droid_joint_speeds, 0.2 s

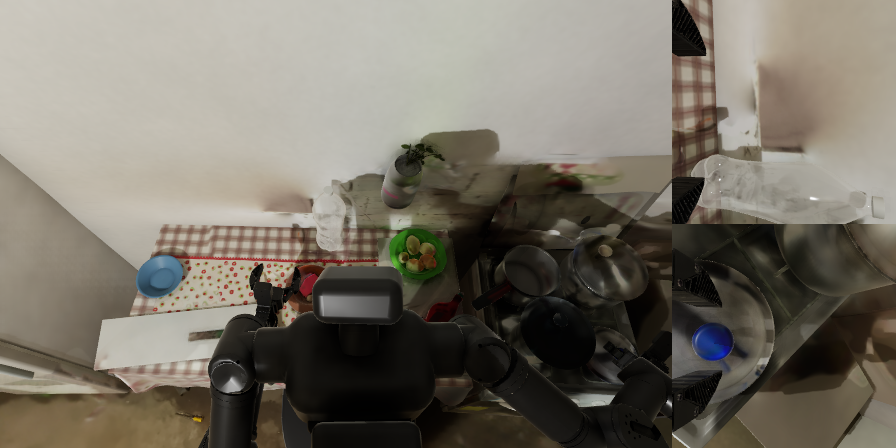R joints 51 -48 -49 -64 -64 34 13, 70 -831 124, 38 -39 -84, -72 -70 0, 62. L joints 38 10 0 -116 7 -1 -3, 375 220 178, 95 -14 -27, -14 -99 1, 105. Camera -155 39 1399, 49 -1 -87, -2 -100 -1

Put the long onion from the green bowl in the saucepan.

[0.41, 0.16, -0.49, -0.56, -0.19, 0.26, -0.19, 0.41, 0.00, 0.00, 0.00, 0.00, 0.00, 0.00, 0.00, 0.00]
